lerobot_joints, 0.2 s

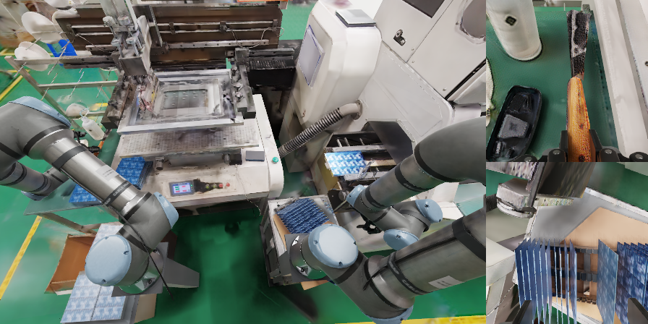R joints -142 -110 -150 -12 110 10, 154 -567 135, 25 25 -94, -85 -41 -33, 88. L joints -35 -147 -94 -6 61 45, 637 748 89, 60 0 -80, 4 -100 3, 23. Camera -92 -32 998, 55 -6 -83, -7 -100 2
{"right_j1.pos": -142.0, "right_j2.pos": -110.2, "right_j3.pos": -150.2, "right_j4.pos": -12.3, "right_j5.pos": 110.1, "right_j6.pos": 10.2, "right_grip.pos": 100, "left_j1.pos": -35.4, "left_j2.pos": -147.0, "left_j3.pos": -94.1, "left_j4.pos": -5.7, "left_j5.pos": 60.7, "left_j6.pos": 45.4, "left_grip.pos": 26}

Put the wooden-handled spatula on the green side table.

{"right_j1.pos": -142.0, "right_j2.pos": -110.2, "right_j3.pos": -150.2, "right_j4.pos": -12.3, "right_j5.pos": 110.1, "right_j6.pos": 10.2, "right_grip.pos": 100, "left_j1.pos": -35.7, "left_j2.pos": -156.5, "left_j3.pos": -90.2, "left_j4.pos": 4.1, "left_j5.pos": 60.2, "left_j6.pos": 43.5, "left_grip.pos": 0}
